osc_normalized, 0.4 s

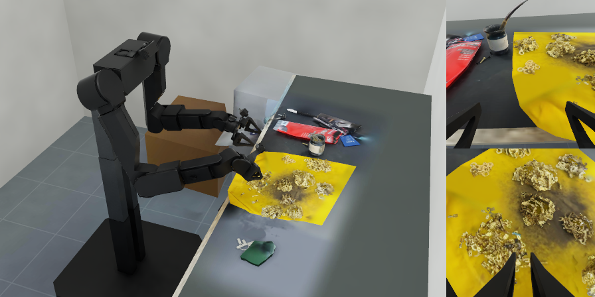R 532 -25 68, 48 52 -71, 74 -67 1, 17. L 445 228 67, 94 -1 -34, -2 -100 -2, 99. Camera 899 -1475 1213, -27 78 -56, 94 33 0

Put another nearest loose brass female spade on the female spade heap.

[-0.161, 0.228, -0.013, -0.015, -0.011, -0.066, 0.66, 0.000, 0.000, 0.000, 0.000, 0.000, 0.000, -1.00]
